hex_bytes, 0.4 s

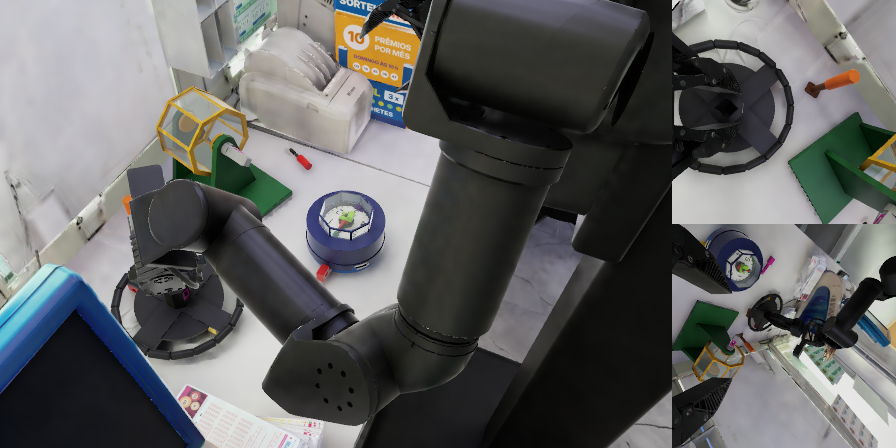R 64 562 806, -78 29 -56, -58 -67 46, 103. L -262 777 518, -17 92 36, 95 5 31, 40. Camera 847, 0 77 64, 100 0 0

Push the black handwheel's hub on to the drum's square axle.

8008008008008008000027F4802804800800800BB1
